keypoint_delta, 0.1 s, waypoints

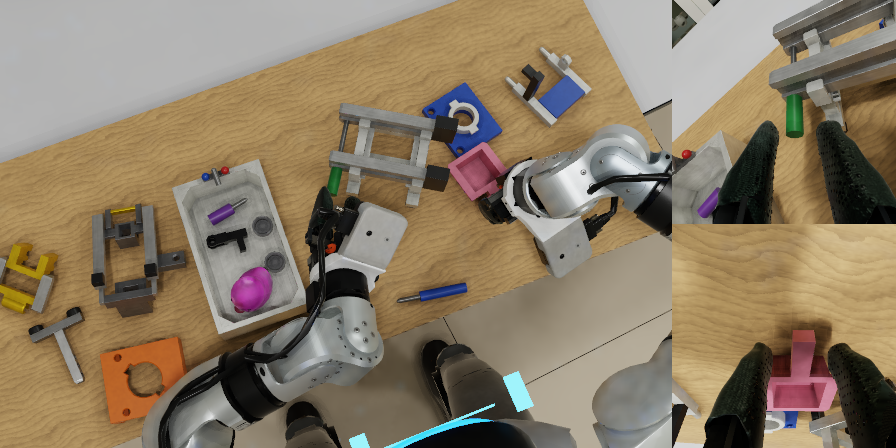R 185 895 270, -14 97 21, -83 0 -56, 33. L 2 843 249, -8 44 90, 85 50 -17, 22. Camera 951, 0 97 26, 100 0 0

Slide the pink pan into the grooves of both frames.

R499507502501501499500501499 L500501499504500500496496501
